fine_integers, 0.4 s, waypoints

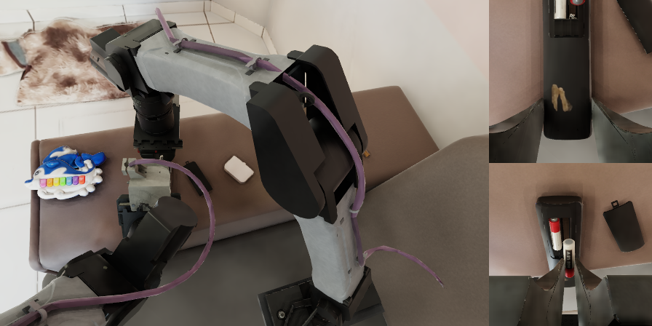R 318 5 58, 0 -1 -100, -22 -98 1, 9. L 222 34 19, 72 -16 -67, -22 -98 1, 46. Camera 55 1 586, 38 -26 -89, -29 -95 16
31814,472,5764,31160,-3455,17,942,22238,3414,1872,27746,-3004,12257,4627

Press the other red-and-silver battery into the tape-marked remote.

31900,927,4296,31272,-3447,-1728,0,22120,3369,1682,27716,-3090,12185,32
